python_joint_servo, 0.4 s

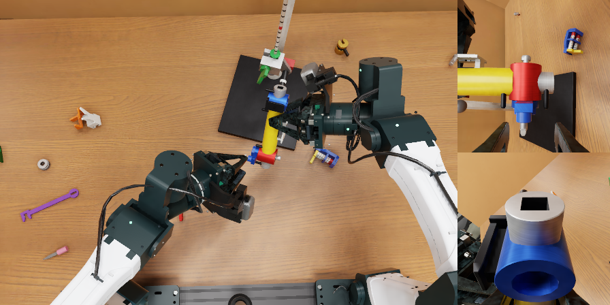R joints 8 83 64 -29 -64 -8, 317 -56 278, 18 93 -32, 76 -34 -56, 28. L joints -34 58 35 -5 21 77, 245 13 223, 48 -76 -43, -56 10 -82, 34. Camera 34 43 928, 32 -1 -95, -3 -100 0
right.servo_j([0.145, 1.451, 1.121, -0.501, -1.121, -0.142])
right.gripper.move(0.028)
left.servo_j([-0.593, 1.017, 0.616, -0.084, 0.374, 1.337])
left.gripper.move(0.034)

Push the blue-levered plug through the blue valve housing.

right.gripper.move(0.000)
left.servo_j([-0.598, 1.032, 0.637, -0.081, 0.366, 1.335])
